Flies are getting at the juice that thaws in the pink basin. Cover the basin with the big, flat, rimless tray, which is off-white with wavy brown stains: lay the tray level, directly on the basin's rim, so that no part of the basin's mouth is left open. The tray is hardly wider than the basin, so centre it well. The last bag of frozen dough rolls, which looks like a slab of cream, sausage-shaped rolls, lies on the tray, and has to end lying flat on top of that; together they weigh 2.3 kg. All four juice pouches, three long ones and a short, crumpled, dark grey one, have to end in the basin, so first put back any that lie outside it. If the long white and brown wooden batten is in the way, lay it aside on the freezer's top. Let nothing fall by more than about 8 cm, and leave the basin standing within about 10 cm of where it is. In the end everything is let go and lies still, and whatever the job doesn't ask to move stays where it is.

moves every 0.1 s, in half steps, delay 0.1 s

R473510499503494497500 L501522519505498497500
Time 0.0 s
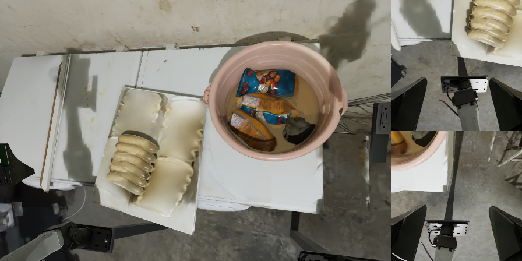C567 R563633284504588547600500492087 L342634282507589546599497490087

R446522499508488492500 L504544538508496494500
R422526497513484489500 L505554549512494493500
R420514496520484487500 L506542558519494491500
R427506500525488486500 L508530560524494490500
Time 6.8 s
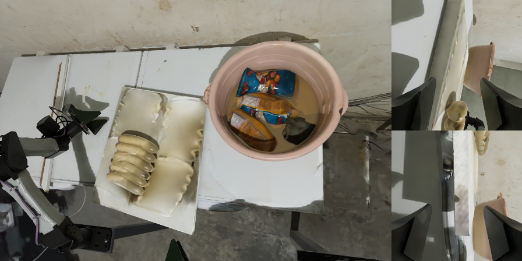C567 R421726228448511585509402519072 L342716350568525569518403518062

R496496522524508488500
R498500520524508488500
R499502518525506486500
R504502516520506487500
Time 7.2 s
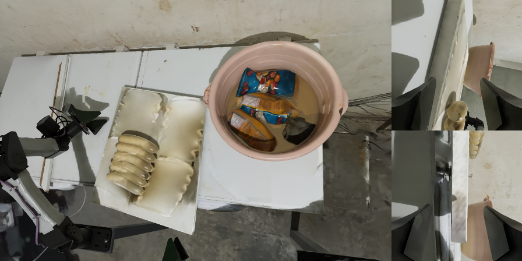C567 R419726230449505586503400507072 L342716350568525569518403518062

R506500514513506491500
R506494510507506498500
R502494507504506501500
R504500507501506502500
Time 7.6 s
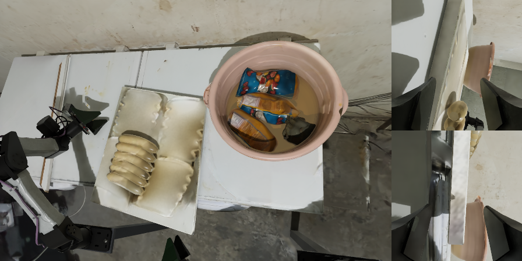C567 R419726230449502586497400500072 L342716350568525569518403518062

R506504508501506502500
R508508508
R506508508
R503504503
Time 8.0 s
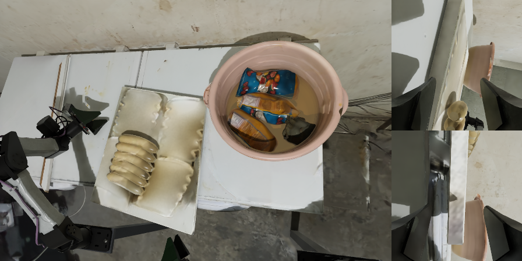C567 R419726231451500587498400499072 L342716350568525569518403518062

hold
R497498497
hold
hold
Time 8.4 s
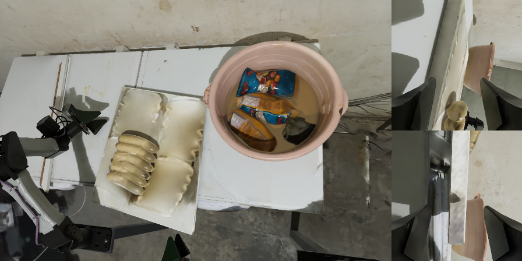C567 R419726232452500588498400499072 L342716350568525569518403518062

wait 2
R496502515
R493502531
R489502545
R485502552
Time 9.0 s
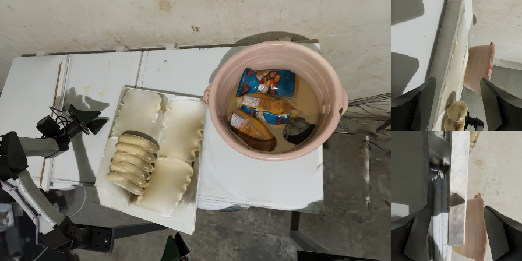C567 R419726234453500588498400499072 L342716350568525569518403518062

R484502535
R480502526500492500500
R479504521501490498500
R479504521499490498500
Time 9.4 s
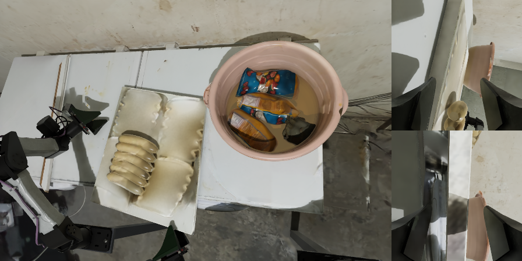C567 R419726241455500590499400499072 L342716350568525569518403518062

R482504520499492498500
R484504518499492498500
R484504514499492498500
R482504514499490498500
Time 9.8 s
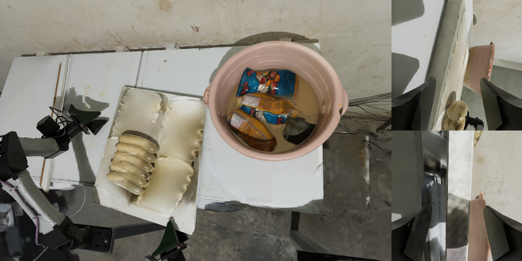C567 R418726244455500589499400499072 L342716350568525569518403518062

R481504515499492498500
R482504518499492498500
R484504514499492498500
R483506508499492498500
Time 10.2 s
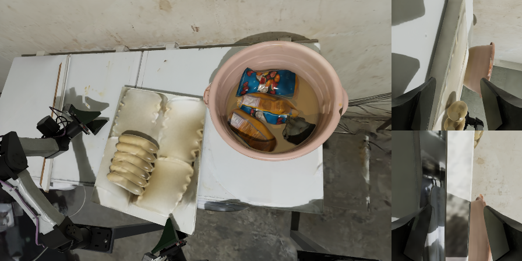C567 R418726247455500589499400499072 L342716350568525569518403518062

R485506502499492498500
R486506498499492498500
R488508499499492496500
R488508499499492496500
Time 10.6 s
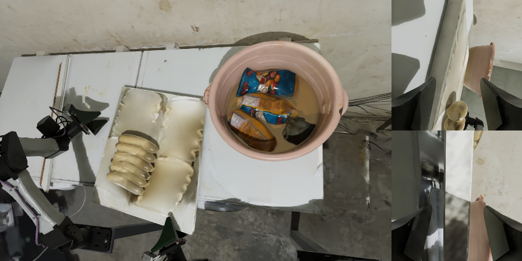C567 R417726248455500589500400499072 L342716350568525569518403518062

R490506499499494498500
R494506500
R498502501
hold
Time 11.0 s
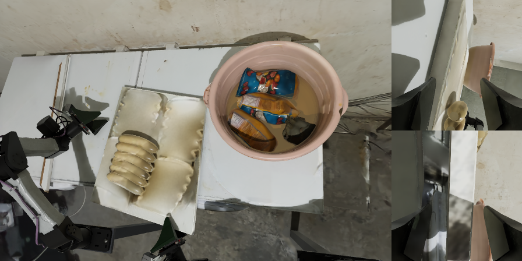C567 R416727247452501588498400500072 L342716350568525569518403518062

hold
hold
hold
R500498500500500500460
R500498500500500500460
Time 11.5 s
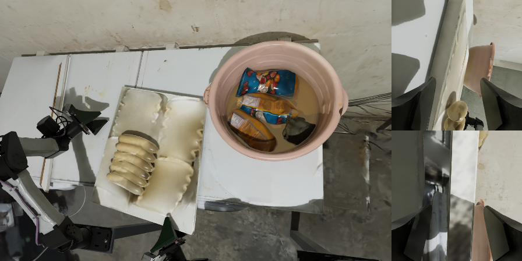C567 R416727247452501587498400500064 L342716350568525569518403518062

R500498500500500500460
R502500501501500498467
R502504501501500496473
R502506501502500494473
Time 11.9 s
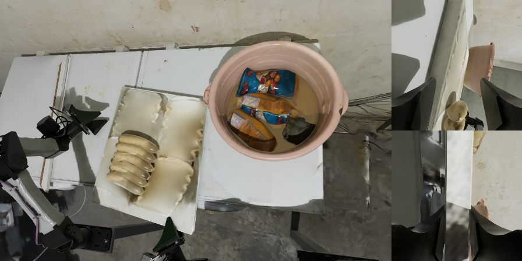C567 R416726247452500588501400500028 L342716350568525569518403518062

R502506501502500494473
R502486501499500498490
R501466502496500499490
R503442503493500502490
R501420504492502508490
R498398506490506512490
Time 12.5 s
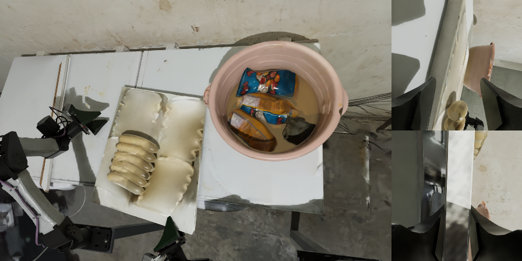C567 R416726248449504586498400503028 L342716350568525569518403518062

R495378505489508516490
R492358506488510520490
R492350508485510525490
R492352508483512532490
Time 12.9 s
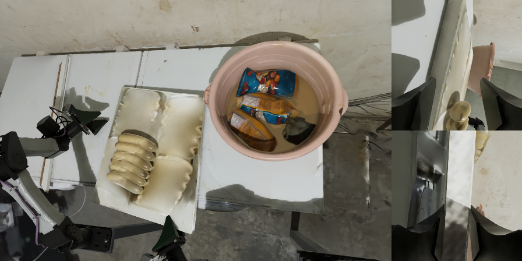C567 R417720248448511585490401507029 L342716350568525569518403518062

R493350510481512538490
R492368508484514541490
R492382506489514547490
R491392504492514550490
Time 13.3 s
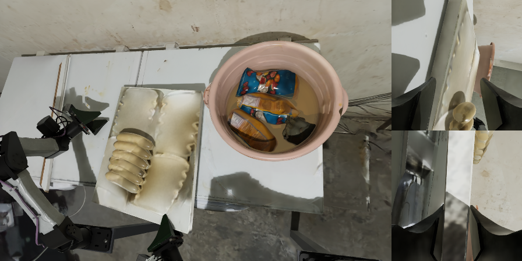C567 R417714249449519584484402512031 L342716350568525569518403518062

R491394504492514550490
R491394504494514550490
R491392504494514550490
R491394504495514548490
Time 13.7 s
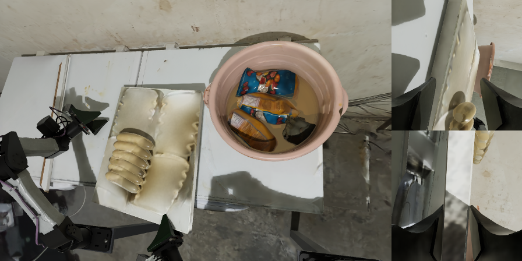C567 R417714249449520584485402514031 L342716350568525569518403518062

R491396504495514546490
R491402504499514541490
R493410504502514536490
R495418505504512530490
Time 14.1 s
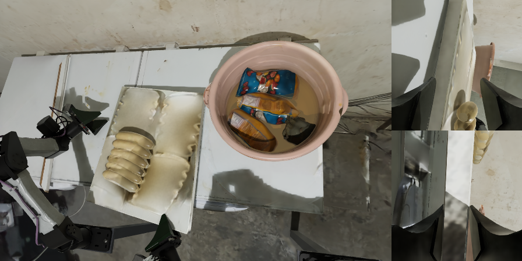C567 R417711249449520583492402518031 L342716350568525569518403518062

R496428505505512526490
R499438504506510524490
R499452504505510520490
R497466503505508518490
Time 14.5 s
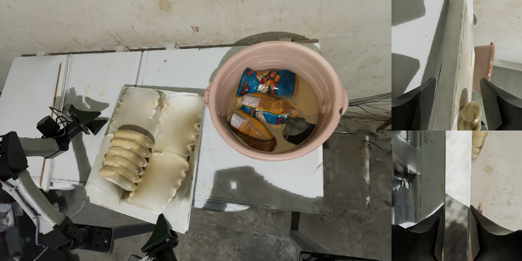C567 R417706249450517585497402518030 L342716350568525569518403518062

R495476503502504515490
R495480503503502513490
R494484500501502511490
R494486500502502509490
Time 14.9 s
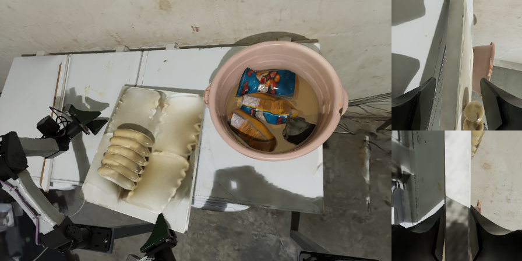C567 R417703250451514586501402517029 L342716350568525569518403518062

R496488501502502509490
R496488501502502509490
R496490501500502508490
R496492501500502508490
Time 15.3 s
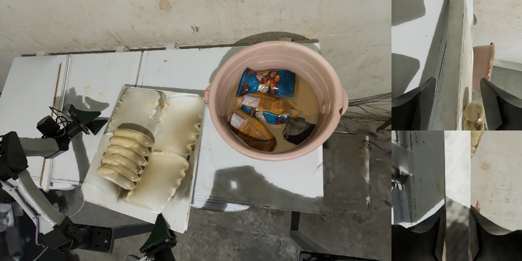C567 R417702250451514586502401517029 L342716350568525569518403518062

R498494501500502508490
R500496500500502506490
R500496500500502506490
R500496500500502506490
R500496500500502506490
R500498500500502506490 L522504502
R499498502500502506490 L543508504501500498500
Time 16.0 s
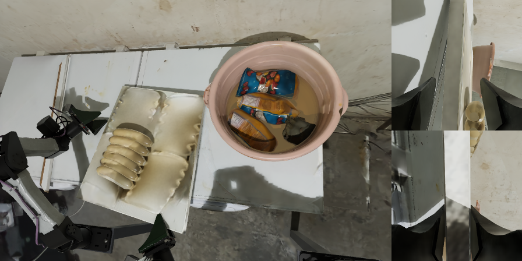C567 R416701250451513586503401516029 L342716350568525569518403518062

R501498502 L557508506503498497500
L563504512507500498500
L556498516509500498500
L534490520511498499500
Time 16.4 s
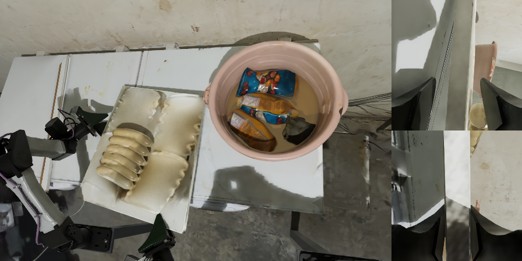C567 R416701250451513586503401516029 L350720348568526568516403521062

L526488518509496498500
L523490513507496498500
L526490511507498498500
L528492512507498498500
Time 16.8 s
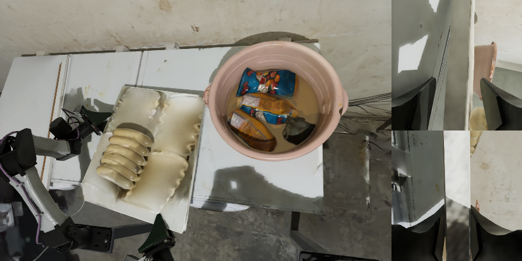C567 R416701250451513586503401516029 L353720349568525569516403519062

L528494512507500498500
L528494510
R500498500500500506490 L527496508
R500498500500500506490 L521496506
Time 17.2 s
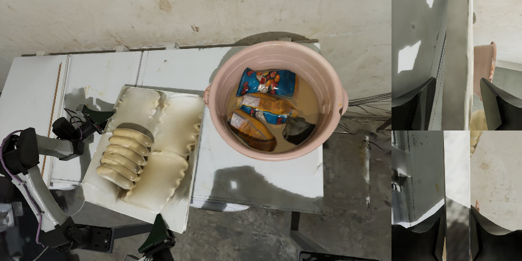C567 R416701250451513586503401516029 L356720350568523570515403517061

R500498500500500506490 L517496507
R500496500500500506490 L513496506
R500496500498500508490 L513496506
R500496500498500508490 L513496504
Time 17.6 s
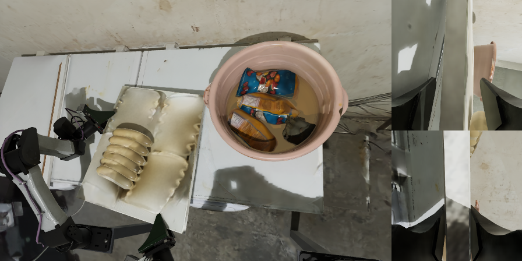C567 R416701250451513586502401516029 L357720350568523570515403517061

R500496500498500508490 L513496504
R500496500498500508490 L512496503
R500496500498500508490 L508496502
R500496500500500506490
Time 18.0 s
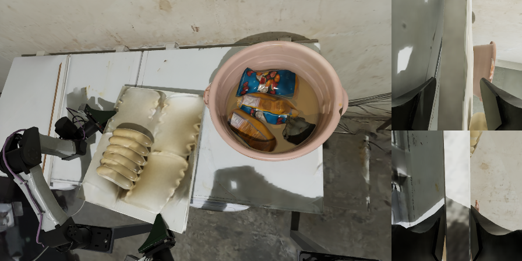C567 R416701250451513586502401516029 L358720351568522570515402517061

R500496500500500506490
R500496500500500506490
R500496500498500508490
R500496500498500508490
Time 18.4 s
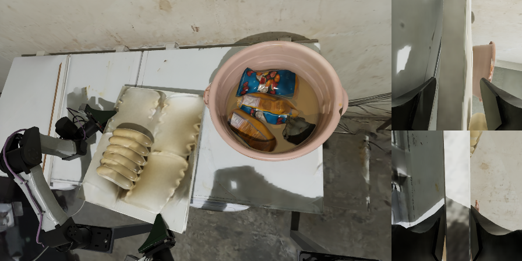C567 R416701250451513586502401516029 L359719351568522570514402517061

R500496500500500506490 L498500501499498496465
R500496500500500506490 L498502499499498489465
R500496500500500506490 L498504499497496482475
L498502499496496478490
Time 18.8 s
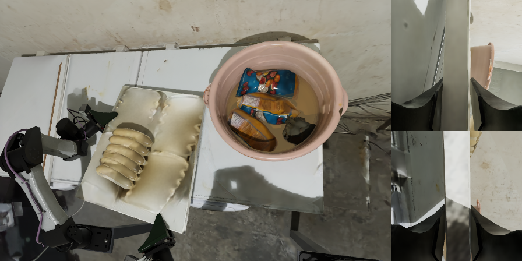C567 R416701250451512586505402517029 L359720351568520571511402517032

L498500499497498482469
R498496499 L498500499497500489470
R498496499 L498500499498502493471
R496496499
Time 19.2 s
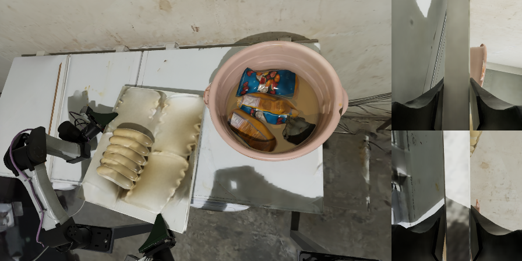C567 R416701250451512586503401516029 L359720351567516572504402518030

R496496499
R498484506 L487480501501500496490
R500472515503498503490 L478458504503496497490
R504458524508496502490 L472430504507494496490
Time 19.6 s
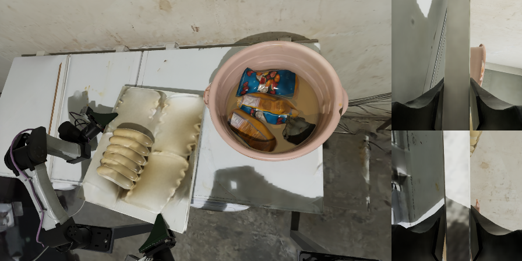C567 R416701250451512586503401516029 L359720351567516572503402518029

R505444535511494499490 L460404508511490497490
R504434538511492497490 L454390510513488497490
R510412559514490494490 L445350520520484495490
R508414558515494492490 L455352527521486493490
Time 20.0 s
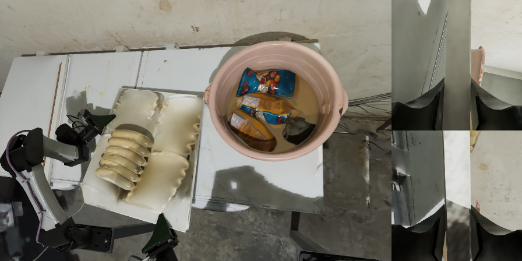C567 R418702250449510585505401515029 L357719349565517574503402520028

R504420551513498491490 L468360531521490493490
R512412562518498488490 L464334531523488492490
R513424556515498490490 L468354524521488493490
R528404577518494488490 L459320526525482493490
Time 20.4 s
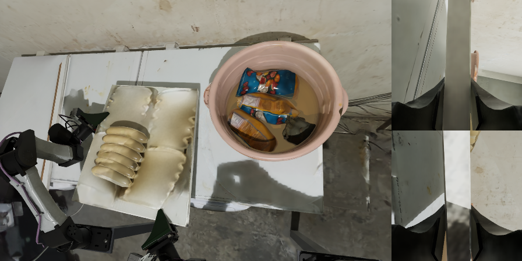C567 R419696254445508583505401513029 L353712350561516578502402518028

R524414571518498488490 L464336525523484492490
R518428561516500488490 L471356523521488491490
R529418575518498488490 L466334524525484493490
R526430563516498488490 L472352517523486494490
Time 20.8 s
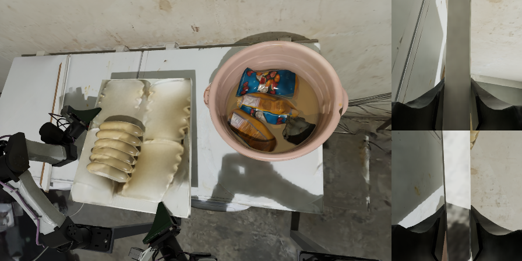C567 R422690259444506582505401511029 L350703351556514582501401515028

R520432555516498488490 L474358518523488494490
R526428563517498490490 L478346519524488494490
R539422574517494490490 L481338515526486495490
R533426566517494490490 L482346514524486494490
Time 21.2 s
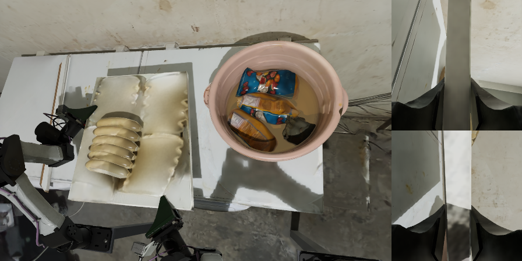C567 R425687264442505581504401509029 L348698352551514585501401515028

R523434552517498490490 L485354515527492493490
R528432556519498491490 L490346514529492494490
R546428565517496490490 L497342510530488496490
R541430561517496490490 L497342510531490494490
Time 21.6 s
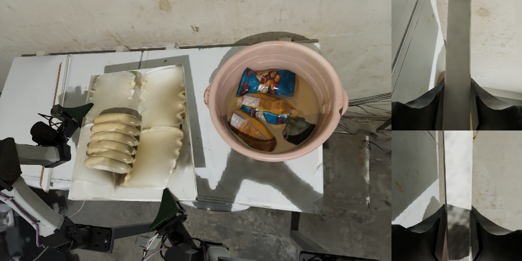C567 R429683269440505580504400509029 L346694352546514588501401515028

R530436550517500490490 L496346513531492494490
R537436554519500491490 L501340513535492495490
R533444547517498490490 L502352509532494497490
R527444543517500490490 L499354510534496497490
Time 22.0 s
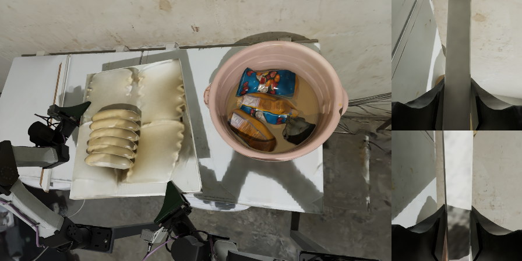C567 R433680274439504579504400509029 L347691353542514590501401515028

R517448534517500490490 L497356510535498495490
R531442544519498491490 L504342507538496496490
R531442544519498491490 L504342507538496498490
R528442539519498491490 L502344509538496496490
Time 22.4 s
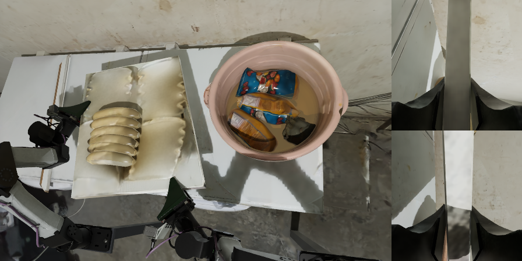C567 R435679276438505579504400509029 L347690353539515591501401516028

R518446532519500491490 L500346508538498496490
R514450525519500491490 L498352506538500496490
R512452524519500491490 L498352506538500496490
R512452524519500491490 L498352506538500496490
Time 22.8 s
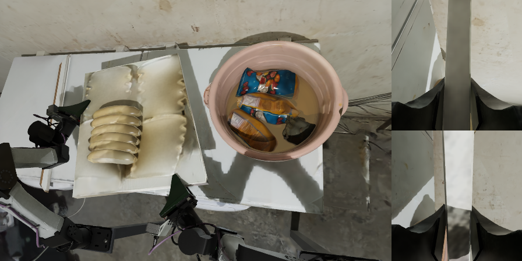C567 R437678278438504578504400509029 L347689353538515591500401516028

R533446538517500490490 L509344505540496499490
R552446550517498490490 L520344502540494499490
R569454557513498491490 L529356500539490501490
R575466559510498493490 L536372498537490502490
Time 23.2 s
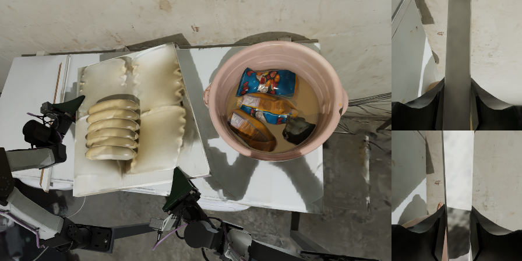C567 R442671283436502577503400504029 L348679354534509593498401510028

R572470554510498494490 L537384494536488504490
R567472548509496496490 L537384494538488505490
R564472545511494497490 L540380492540488505490
R565468543513492499490 L541372493544488506490
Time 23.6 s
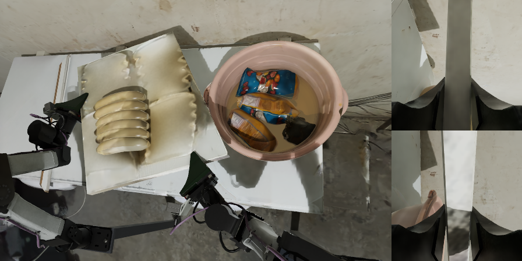C567 R455668292437502578502400504029 L355676354528509595497401510028

R567466544515494500490 L543368494546486505490
R568466540516494501490 L548364493548488505490
R568464538518494501490 L548362491551486504490
R567460536520492504490 L548358491553486503490
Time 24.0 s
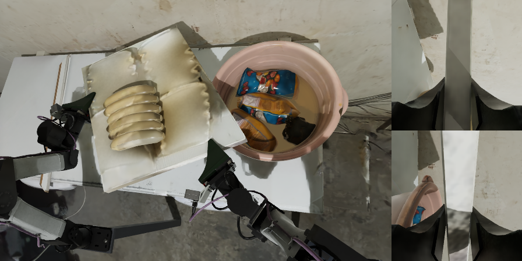C567 R466667299437503577501400504029 L362675353523510597496401511028

R540460522520492504490 L529358492555490503490
R512458508520492504490 L510354494555494503490
R488456497522492504490 L497350497557496506490
R481454493522492504490 L492348498557496504490
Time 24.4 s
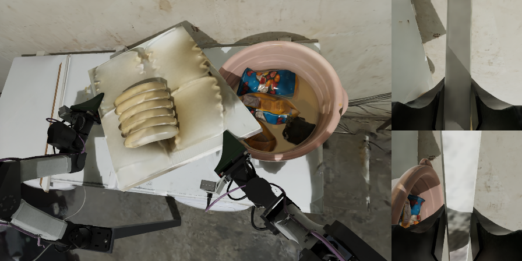C567 R477668305437504578501400506029 L370677352519512597496401513028

R483454493522492504490 L492348498557496504490
R483454493522492504490 L492348498557496504490
R483456493520492504490 L492352498557496504490
R511460505520492504490 L514362496553494503490
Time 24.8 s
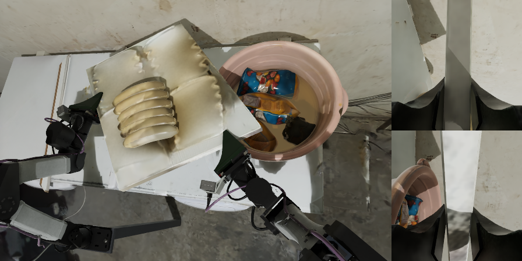C567 R477667305437502578501400503029 L370674352519509598497401510028

R539466517517492505490 L536380491550492500490
R565470529515492506490 L553396490547488497490
R580476527511494505490 L566410487543488495490
R582480525511496505490 L568418486540488492490
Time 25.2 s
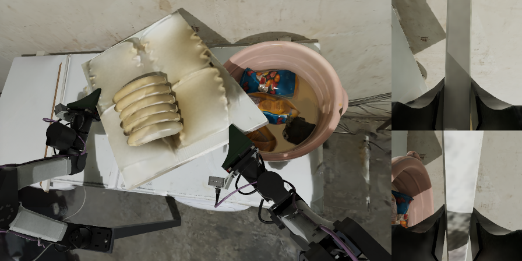C567 R481664308435499576499400498029 L373668352515503599498400504028

R580480525510496507490 L567422484538488492490
R580484525510496507490 L567428484536488491490
R581486523509496507490 L570434487534490491490
R583488521509498505490 L572438487532490488490
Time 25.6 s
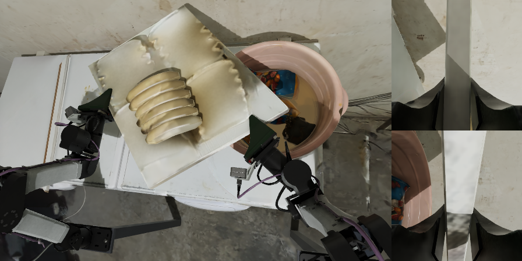C567 R495665314434499575499400497029 L384666350509501600498400501028

R583494521509500505490 L575446492530490488490
R585498522507500504490 L578452495529490487490
R587500524507502504490 L579456500527490487490
R587506524505502504490 L578462497524488488490
